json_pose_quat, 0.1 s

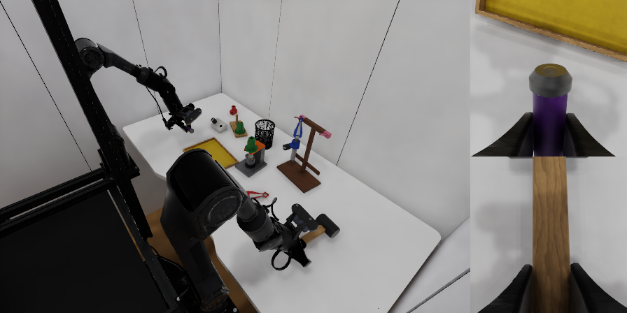R 277 -338 52, 62 -9 -78, -13 -99 1, 22. L 288 303 81, 30 4 -95, -94 -16 -30, 17. Camera -83 -512 696, 46 59 -67, 79 -61 0
{"right": {"position": [0.277, -0.338, 0.052], "rotation": [0.027, 0.941, -0.058, 0.333], "gripper": 0.022}, "left": {"position": [0.288, 0.303, 0.081], "rotation": [0.111, -0.755, 0.638, -0.104], "gripper": 0.017}}

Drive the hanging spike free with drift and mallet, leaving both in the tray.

{"right": {"position": [0.292, -0.320, 0.080], "rotation": [0.025, 0.924, -0.015, 0.381], "gripper": 0.000}, "left": {"position": [0.324, 0.272, 0.099], "rotation": [0.120, -0.786, 0.574, -0.196], "gripper": 0.000}}
